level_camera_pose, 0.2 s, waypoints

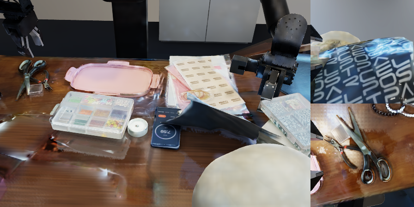R -379 472 837, 7 98 20, 32 -21 93, 50. L 278 484 586, -44 -1 -90, 0 100 -1, 36. Camera 613, 0 64 77, 100 0 0
R405618459507598520532479593050 L570621397456499410500600499036

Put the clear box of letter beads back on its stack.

L571621402456500410500600499036
